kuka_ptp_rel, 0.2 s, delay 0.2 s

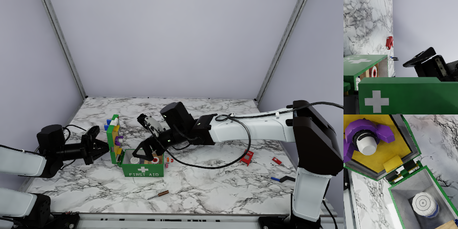R joints 62 109 79 -6 -20 16, 206 98 161, 7 83 -56, 84 -35 -41, 95. L joints -3 75 10 47 70 -71, 224 226 141, 27 -96 -11, -1 -12 99, 5. Camera -175 -1 643, 76 0 -65, 1 -100 1

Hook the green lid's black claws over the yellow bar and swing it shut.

L: PTP_REL {A1 0.06, A2 0.60, A3 0.02, A4 0.61, A5 0.10, A6 0.06}
L: GRIP(0.0)
